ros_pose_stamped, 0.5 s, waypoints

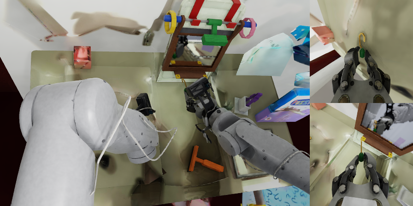R 504 -158 77, 79 33 -52, 48 -85 19, 14. L 450 111 16, 57 21 -79, -71 -35 -61, 14. Camera 157 193 866, 35 -26 -90, -10 -97 24
right_pose: {position: {x: 0.5038, y: -0.1584, z: 0.0769}, orientation: {x: -0.828, y: -0.267, z: -0.491, w: 0.042}}
right_gripper: {position: 0.0139}
left_pose: {position: {x: 0.4503, y: 0.1105, z: 0.0163}, orientation: {x: -0.799, y: 0.508, z: -0.195, w: 0.255}}
left_gripper: {position: 0.0141}

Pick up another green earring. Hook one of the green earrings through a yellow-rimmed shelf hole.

right_pose: {position: {x: 0.5298, y: -0.2104, z: 0.0700}, orientation: {x: -0.812, y: -0.111, z: -0.573, w: 0.020}}
right_gripper: {position: 0.0000}
left_pose: {position: {x: 0.4503, y: 0.1105, z: 0.0163}, orientation: {x: -0.799, y: 0.509, z: -0.196, w: 0.255}}
left_gripper: {position: 0.0000}
